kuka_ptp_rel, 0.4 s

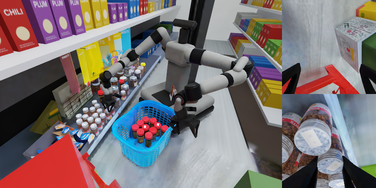R joints -50 15 -40 -58 -101 -69 -29, 547 -104 81, 17 5 -98, -23 97 1, 35. L joints -18 92 -10 -120 -27 -60 -92, 341 422 210, -5 47 -88, -22 86 47, 90. Camera 781 687 761, -45 -69 -56, -84 55 0

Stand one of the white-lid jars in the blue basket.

R: PTP_REL {A1 -0.30, A2 0.70, A3 -0.52, A4 -1.78, A5 1.99, A6 -0.11, A7 -1.65}
R: GRIP(0.0)
L: GRIP(89.3)
